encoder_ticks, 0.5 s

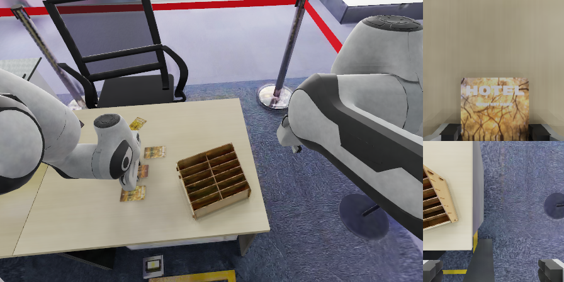R joints -3 -39 -5 -154 -4 115 40, 332 -301 311, 0 -2 -100, 0 -100 2, 78. L joints 1 24 -4 -139 6 163 -53, 483 217 11, 0 0 -100, 100 0 0, 53. Camera 57 -37 739, 59 -4 -81, -9 -100 -1
2012,1603,1993,299,2001,3351,2498,78,2058,2323,2004,470,2113,3899,1447,53

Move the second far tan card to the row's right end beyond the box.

2012,1603,1993,299,2001,3351,2498,78,2023,2312,1987,551,2100,3799,1411,49
